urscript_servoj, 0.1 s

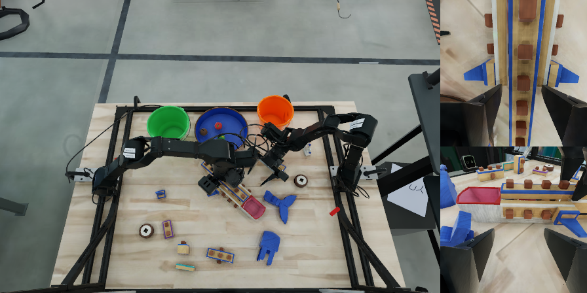R joints -30 106 36 6 -62 -62, 27 -121 46, -64 64 -42, 70 71 3, 62. L joints 4 130 110 -69 -1 47, 26 15 65, 1 -1 -100, -72 69 -1, 49. Camera -297 9 1021, 43 1 -90, -1 -100 -2
servoj([-0.5311, 1.8568, 0.6337, 0.1129, -1.0808, -1.0776]) # right
rq_move(55) # right
servoj([0.0661, 2.2689, 1.9216, -1.2059, -0.0116, 0.8194]) # left
rq_move(99) # left

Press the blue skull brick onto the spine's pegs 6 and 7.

servoj([0.0662, 2.2720, 1.9211, -1.2076, -0.0116, 0.8180]) # left
rq_move(97) # left
